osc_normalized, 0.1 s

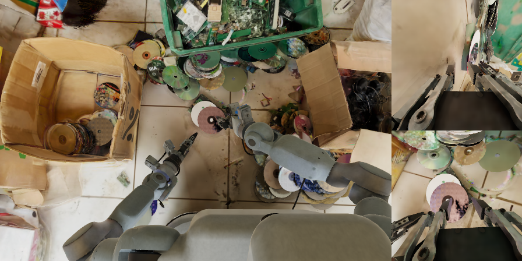R 436 28 56, 44 35 -83, 36 -91 -19, 49. L 351 143 28, 71 -50 -50, 41 -28 87, 28. Camera 136 131 1347, 18 1 -98, 0 -100 -1

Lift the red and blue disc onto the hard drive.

[0.000, 0.000, 0.000, 0.000, 0.000, 0.000, 0.02, 0.000, 0.000, 0.000, 0.000, 0.000, 0.000, 0.44]
